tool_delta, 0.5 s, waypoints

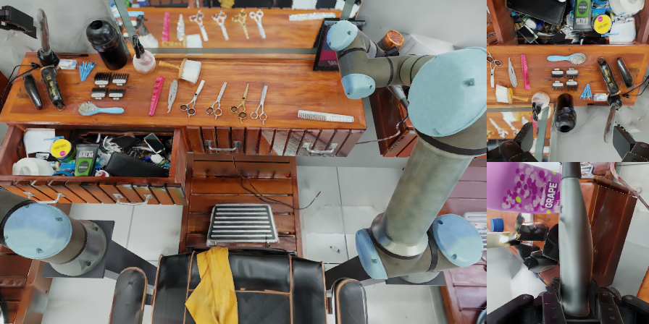R 486 789 719, 71 67 22, -66 74 -12, 35. L -487 502 552, 2 88 48, -100 0 3, 88. Camera 925, 2 90 44, 100 -2 0

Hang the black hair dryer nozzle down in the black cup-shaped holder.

R497499503510505507465
